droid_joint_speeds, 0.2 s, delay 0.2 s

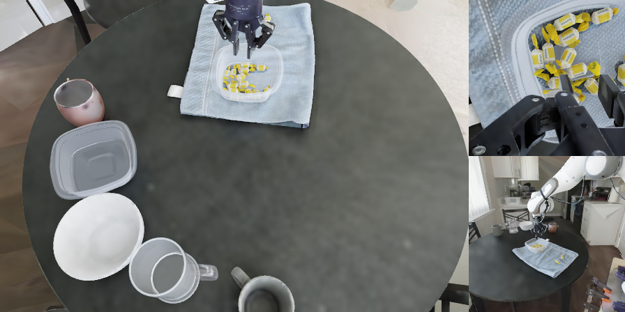R joints 0 36 -8 -97 8 132 10, 672 -83 113, -1 0 -100, 36 93 0, 30. Camera 1219 -107 655, -45 0 -89, 1 100 0

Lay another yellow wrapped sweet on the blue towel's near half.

[-0.01, 0.22, 0.03, -0.01, 0.03, 0.24, -0.01, 0.75]
